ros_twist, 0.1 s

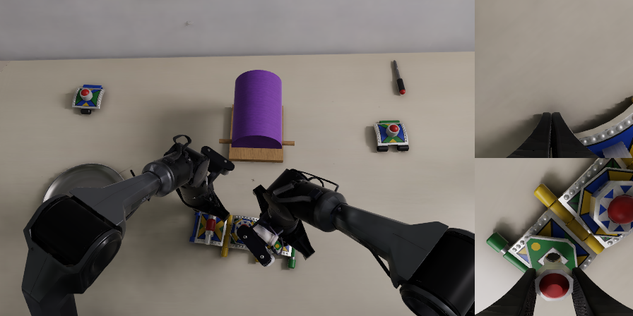R 222 -65 69, 0 -1 -100, 80 59 -1, 28. L 295 107 18, -1 0 -100, -62 -78 1, 0. Camera 10 -1 872, 43 3 -90, 1 -100 -3

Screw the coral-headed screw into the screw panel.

right_twist: {linear: {x: -0.002, y: 0.005, z: -0.021}, angular: {x: 0.00, y: 0.00, z: 0.00}}
right_gripper: {position: 0.000}
left_twist: {linear: {x: -0.007, y: 0.006, z: -0.002}, angular: {x: 0.00, y: 0.00, z: 0.00}}
left_gripper: {position: 0.000}
